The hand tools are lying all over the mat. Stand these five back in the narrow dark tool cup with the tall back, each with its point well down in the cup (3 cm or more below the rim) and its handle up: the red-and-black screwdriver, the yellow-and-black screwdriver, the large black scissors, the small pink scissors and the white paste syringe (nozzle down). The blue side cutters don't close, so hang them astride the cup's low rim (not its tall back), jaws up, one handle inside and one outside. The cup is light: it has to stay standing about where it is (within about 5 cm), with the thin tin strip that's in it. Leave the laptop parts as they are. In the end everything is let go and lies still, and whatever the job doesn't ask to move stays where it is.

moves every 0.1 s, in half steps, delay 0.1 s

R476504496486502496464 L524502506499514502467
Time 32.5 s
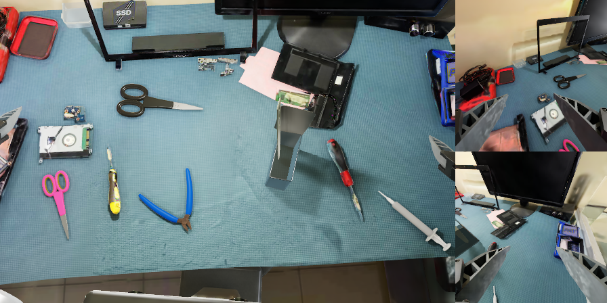C573 R593663309474560576595501532078e602582196 L397663327537559572589500455079e382619205

R455510494473502491464 L549504511497526505468
R421518493457502489477 L578512517496544509480
R404532490444504485500 L595518521495556512500
R388540494441500483500 L600526523493560512500
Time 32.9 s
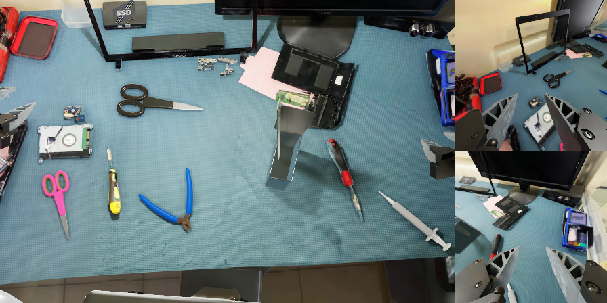C573 R585668306483579558597501526043e603583200 L409665330550562561577502436047e377614214

R390544500444498485500 L598530524493558512500
R396554500442496485500 L587528519496548509500
R431532507466494491500 L549522513497536511500
R436536508468494490500 L546526514497536511500e522554562
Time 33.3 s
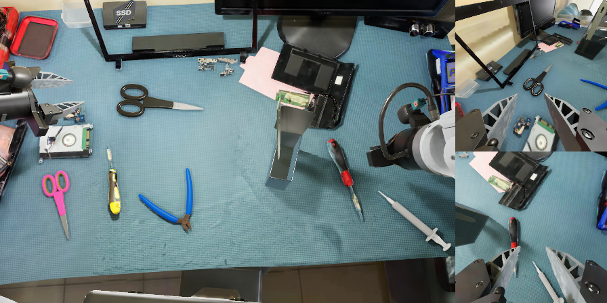C573 R567678304494597522597501523043e607589225 L428670333564567537548503412046e370604237

R465526500475500493500 L541512520500528506500e527574542
R456532506480496495500 L572512527500534500500
R466542499479502493500 L582530524498548507500
R473532501486498496500 L600540530496556507500
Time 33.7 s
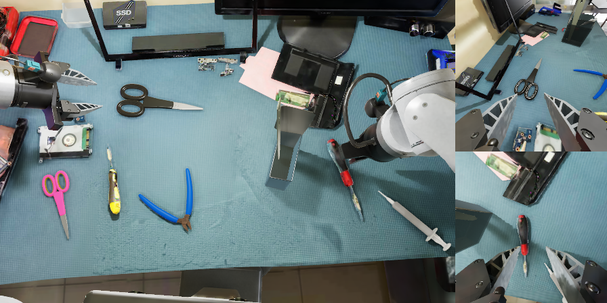C573 R559685303499600504598500522043e605592241 L437677334566573518523503403046e376615249

R488512501e492492529 L597540533498556507500
Re497486511 L579536528497540505500
R502496506 L562534520497526503500
R500496506 L532520510498514501500
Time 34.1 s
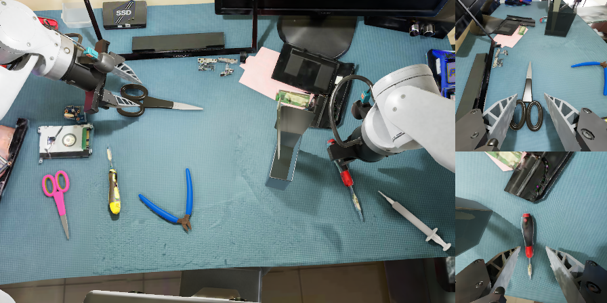C573 R557688303500600500597500523043e603592247 L453685339564577494490500401046e391625269

L513506502e506494515
Le495490504
L496502501
hold
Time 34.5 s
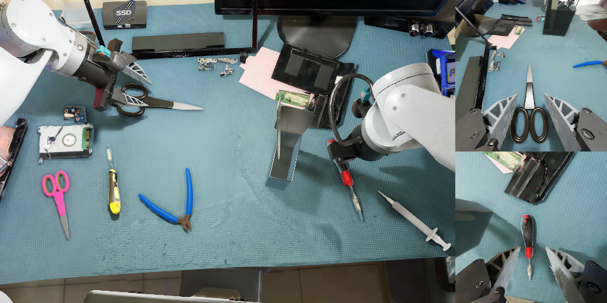C573 R557687303500600500597500523043e603592247 L456687339564576491486500401046e394625273

hold
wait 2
R490522501497498505500 L494526502
R480544502497494511500 L491554505
R487552498496494507500 L498560499
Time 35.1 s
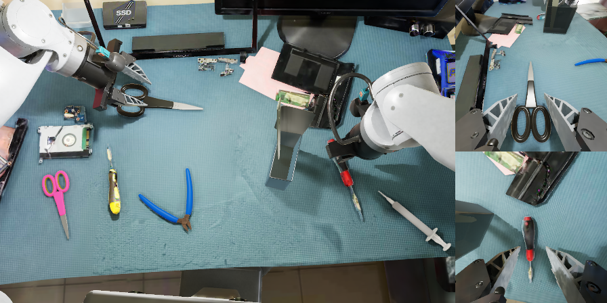C573 R555690304497600500597503525043e603593248 L455690340564576491485501401046e395626273

R496546495 L511548495
R499532496e492496517 L511530495
R498522492e496490514 L507520496e502494508
R502506501502500499460 L501510498500502500460e498490507
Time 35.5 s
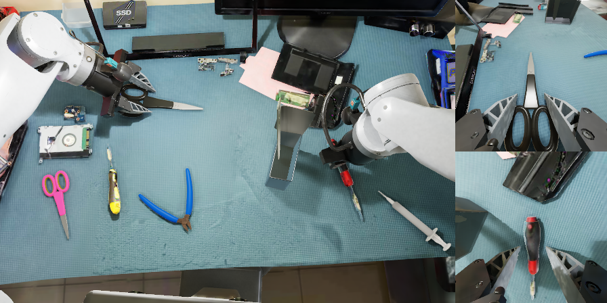C573 R554698303495600498596506526043e601595251 L457698340564576491486500401046e398628274

R501500504502500499460 L496506499501502502460
R502500499500500500471 L495504497499500502467
R502500499500500500477 L497504497499500502474
R502500499500500500477 L497504497499500502474
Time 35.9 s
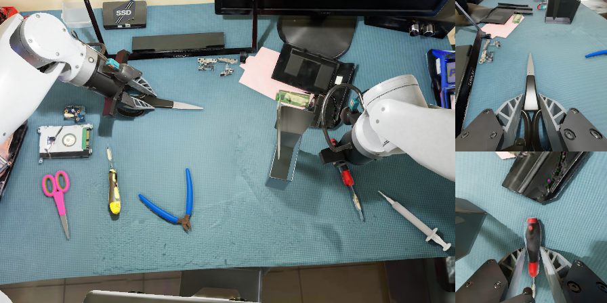C573 R554698304495600499596505526023e601594252 L457699340564576491485501401026e397627275

R502500499500500500477 L497504497501500502474
L497504497
L497504497
L497504497
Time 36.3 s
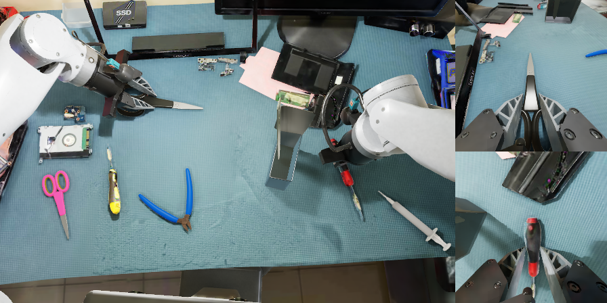C573 R554698304495600499596505526023e601594252 L457699340564576491485501401026e397627274

L497504497
L497504497
L497504497
L498504499
L498504499
L498504499
R499474498505498503490 L497476497503506503490
R499450498512494505490 L497450497509512508490
R497426503530488516490 L513418502523530516490
R498416501544482525490 L528402504536544523490
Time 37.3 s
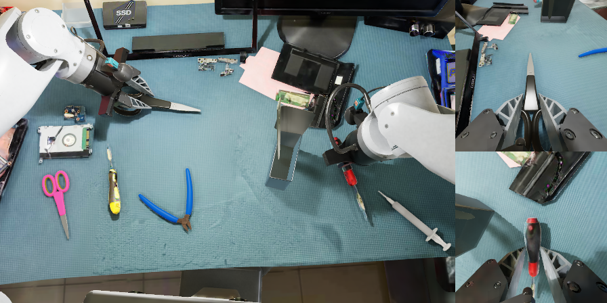C573 R554692304491599505595507531023e604592245 L456693339559580490478504403026e395625274

R508414491549482527490 L547398497540550524490
R513414488550482529490 L552404487540550524490
R521416486550484529490 L564408476540550522490e493448527
R528418482549484527490 L569410472540550522490e499444534
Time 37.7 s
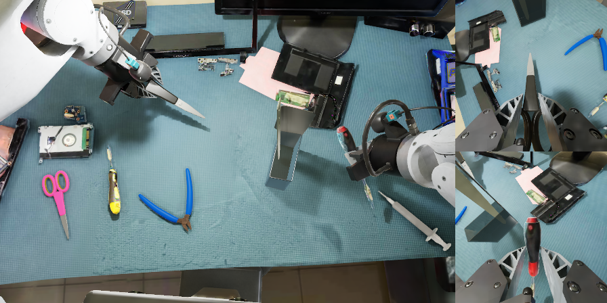C573 R553675303468588536586511550023e607588217 L464676337540591496445521419026e393617278

R537424477549484527490 L567416466543548525490
R545430475547484526490 L574420460542548523490
R558444469547484526490 L584426451541548521490
R562452468547482526490e475512449 L585428449541546521490e542448552
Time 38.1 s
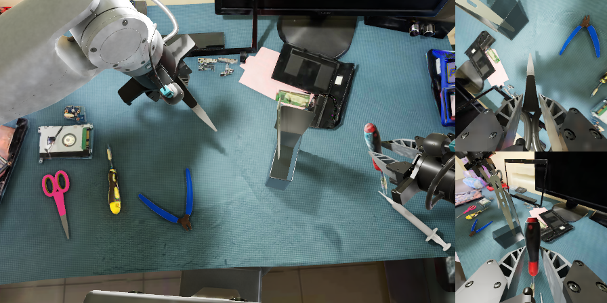C573 R559658300445561557575506566023e601585194 L477660331524596513419527449026e396609285

R562474468532490518490e485514469 L589434441541544521490e557438561
R556482478522496510490 L586438444544544525490
R530492487509498504490 L594446436543544525490
R513500496 L596452435543542525490e625362560
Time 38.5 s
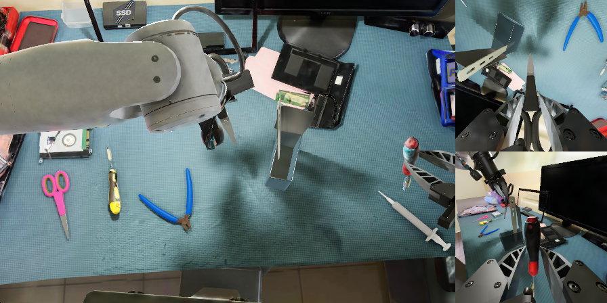C573 R569653294434541563569500572023e598587188 L494649320515592535404522482026e409597296

L598462443546542529490
L600472449546542531490
L604496462547542532490e689394486
L603512481549540534490e687422461
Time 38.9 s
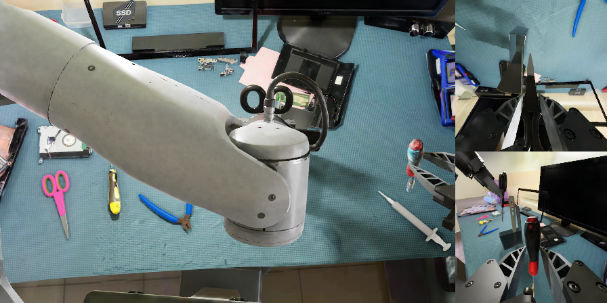C573 R570653294434541563569500572023e598587188 L513643308511581558401504514026e438575303

L578528503539530526490
L552534516526522518490
L523522516511510509490e542486480
L507508504e521482486
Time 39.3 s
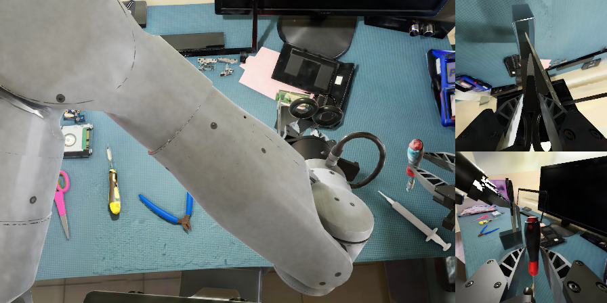C573 R570653294434541563569500572023e598587188 L527648309513568572406484531026e462567298

L501494504
hold
hold
hold
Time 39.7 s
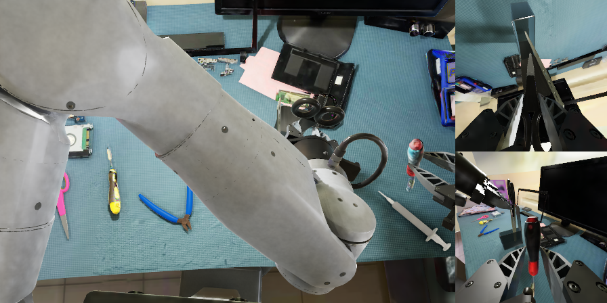C573 R570653294434541563569500572023e598587188 L528649310512567573407483531026e464565296

L502508508498496501490
L504518515497494503490
L503538512e528498488
L502550501e535498484
L501556502
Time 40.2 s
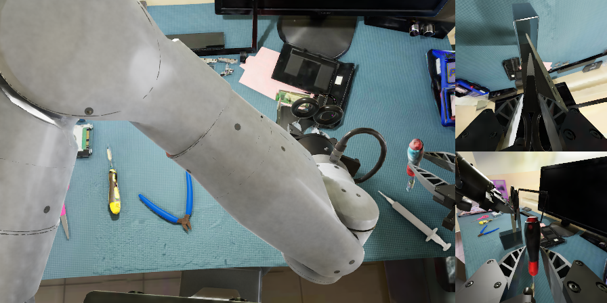C573 R570653294434541563569500572023e598587188 L528654311510569572406483529026e467566295

L500564500
L498562499
L499552498
L499536498
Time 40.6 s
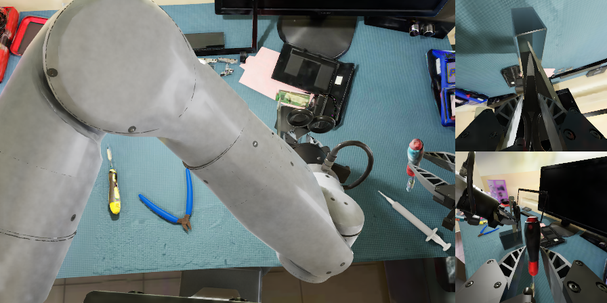C573 R570653294434541563569500572023e598587188 L528665312510568572406482529026e472571294

L499524498
L502510499
L502504499
hold
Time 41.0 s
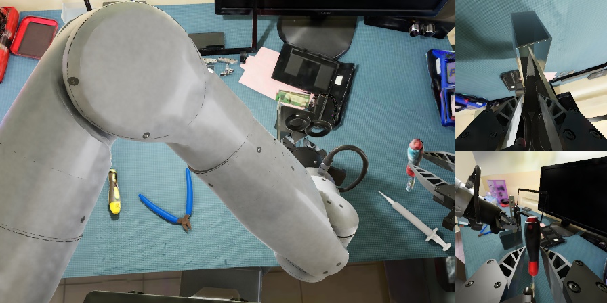C573 R570653294434541563569500572023e598587188 L528669312509568572406482529026e473574294

hold
L502500499501500498514
L502500499501500498509
L499502498500500500507
hold
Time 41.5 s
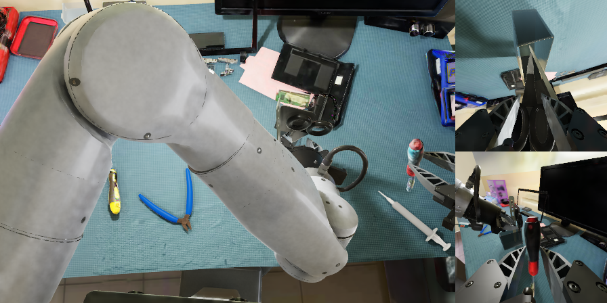C573 R570653294434541563569500572023e598587188 L528669312510568573406483529035e473574294

hold
hold
L494498473491496498500
L490494449484490496500
L444494441468480490500
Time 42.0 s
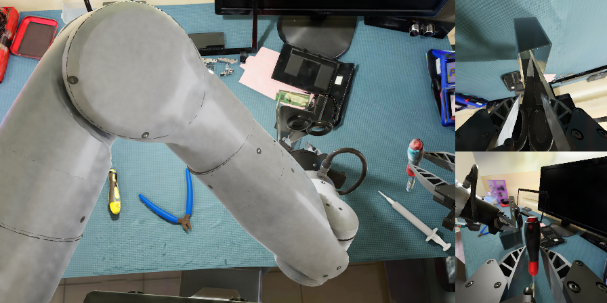C573 R570653294434541563569500572023e598587188 L527669308509570571405484527035e471574295

L397498444456470483500
L376502460451466483500
L381506468451470483500e328500532
L381510478453472482500e310506511
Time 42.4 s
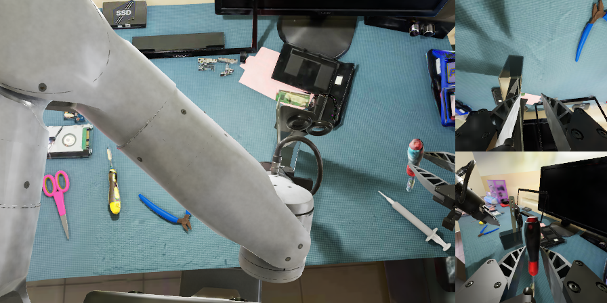C573 R570653294434541563569500572023e598587188 L508670298505588548401500510035e449574301

L379508485455472482500
L375512486454474484500
L376514489454476486500
L376514494457478487500
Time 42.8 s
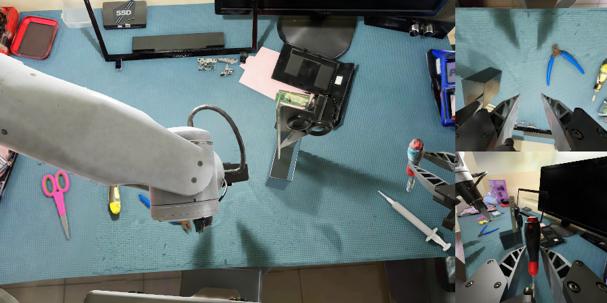C573 R570653294434541563569500572023e598587188 L485672294510598518401512492035e411577297

L375514498459480487500e343530380
L375516500459482489500e374534378
L374520503460482491500
L374520505463488494500
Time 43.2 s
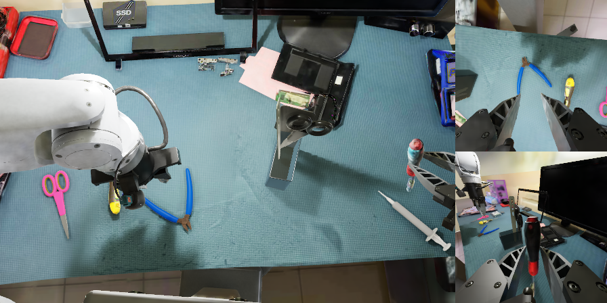C573 R570653294434541563569500572023e598587188 L461675292518598488403515479035e383582277

L373522505464490498500
L374524509465494500500
L372528510465496502500
L372534510464496504500e504522507
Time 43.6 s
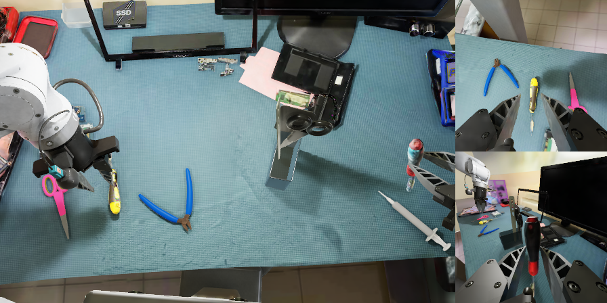C573 R570653294434541563569500572023e598587188 L436680292521591463404511473035e375585266

L372538510464498506500e513524525
L401540510474498505500
L426538509483498505500
L463522502490500503500
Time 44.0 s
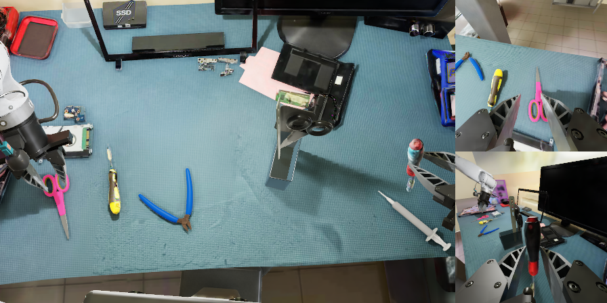C573 R570653294434541563569500572023e598587188 L414686293519581445404502471035e377588270

L486510502
hold
hold
hold
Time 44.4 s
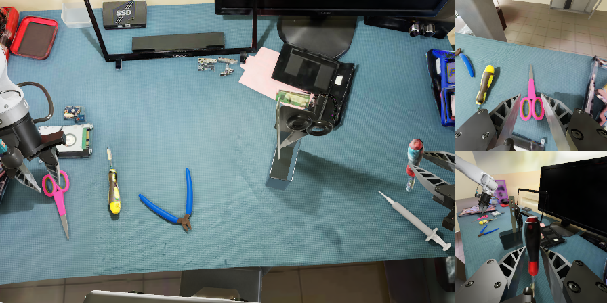C573 R570653294434541563569500572023e598587188 L410689293518580442404500471035e379590272

hold
L499518496
L498538492500498500500
L499544488
L502540487
L503528489
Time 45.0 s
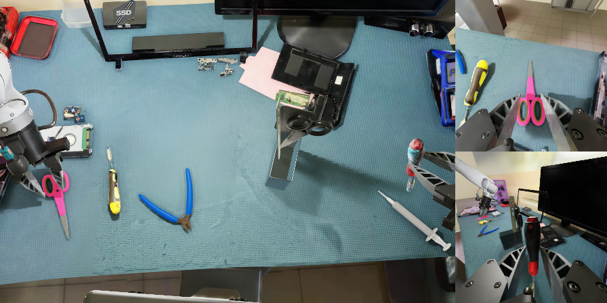C573 R570653294434541563569500572023e598587188 L410695292518580443405500470035e380592273

L502516493
L502508499500498500465
L501502502500498500465
L500500500501500502479
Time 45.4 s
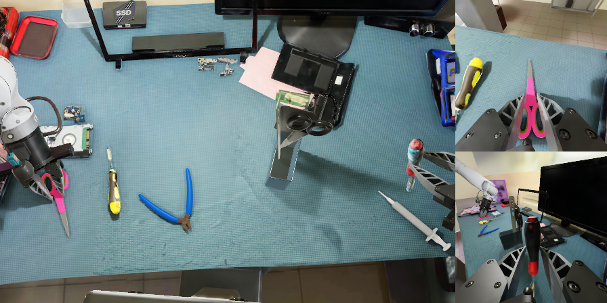C573 R570653294434541563569500572023e598587188 L411698290519579442405500469019e380594273

L500500500502500501482
L500500500502500499483
L500500500500500500483
hold
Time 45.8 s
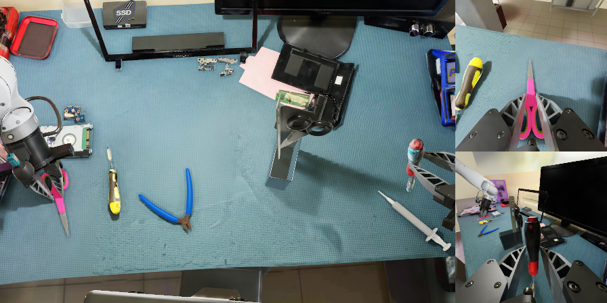C573 R570653294434541563569500572023e598587188 L411699291518580443405500470018e380594272

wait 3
L510474491504500501490
L520448482507500502490
L552424485518504505490
L575412493528508511490
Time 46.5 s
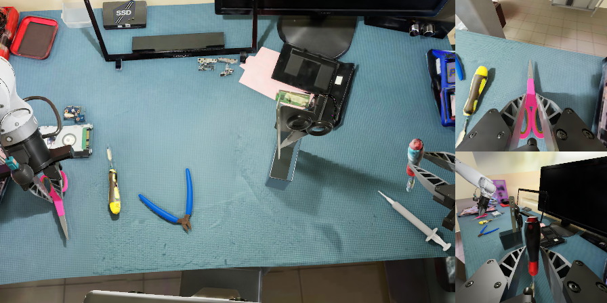C573 R570653294434541563569500572023e598587188 L413692288516582446405498470018e377591269

L601410503534514511490
L606418507536514510490
L613426511534516509490
L616432515534518509490
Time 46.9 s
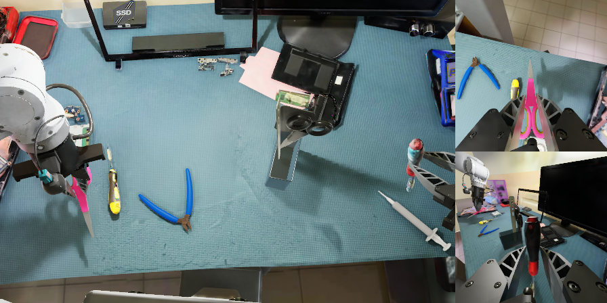C573 R570653294434541563569500572023e598587188 L432676288504593465403495475018e376585266

L621438517536522510490
L622440519536524510490
L626444520538526508490
L629448521539528506490
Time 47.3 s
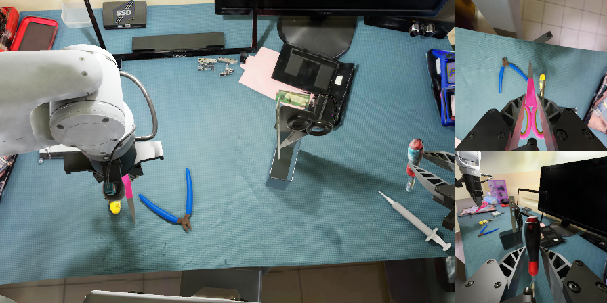C573 R570653294434541563569500572023e598587188 L455664292494599489401492485018e388579282

L632454518541530505490
L633456520543530504490
L635460522544532500490e661432546
L638462523545532498490e662426522
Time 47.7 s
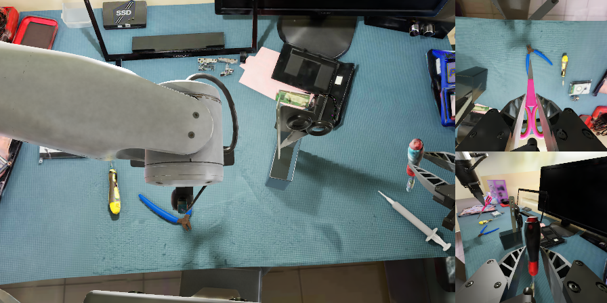C573 R570653294434541563569500572023e598587188 L481656297492598519400491501018e415570297

L632468527549532498490
L634476526551534496490
L630490527552534493490
L628498532555534490490e651462453
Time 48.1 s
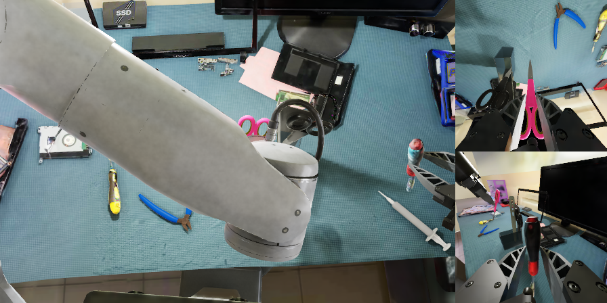C573 R570653294434541563569500572023e598587188 L509650303503585552402491520018e445560299

L597512533540526495490e618474454
L567518537529518498490
L532514524514506498490
L508506506
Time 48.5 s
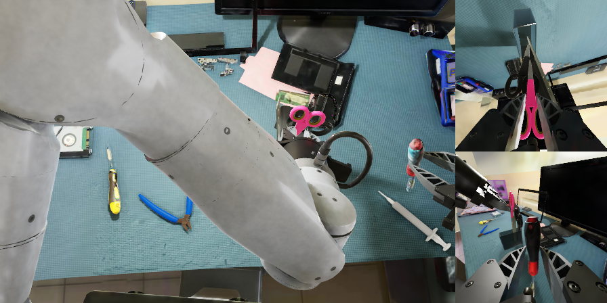C573 R570653294434541563569500572023e598587188 L526652309516569571406489532018e465557292

hold
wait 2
L499508498504502501490
L501518496507502502490
L501538496
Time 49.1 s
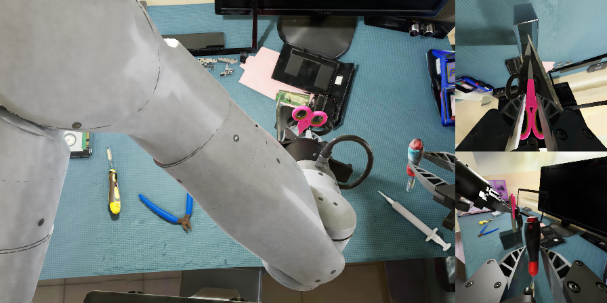C573 R570653294434541563569500572023e598587188 L527653310516567572406488533018e468558292

L501552498
L499562498
L499568498
L499562498e510558514
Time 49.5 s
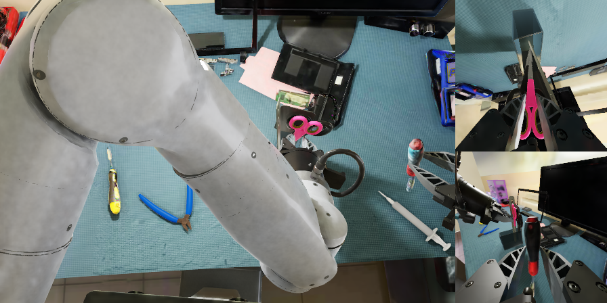C573 R570653294434541563569500572023e598587188 L527663309516566573406487533018e473564291

L499554498e502558516
L497542497
L498526499
L499512498
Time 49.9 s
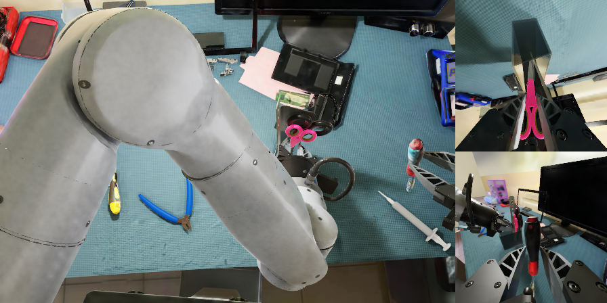C573 R570653294434541563569500572023e598587188 L527672309516566573406486533018e475573293

L501504498e493510506
Le493506506
hold
hold
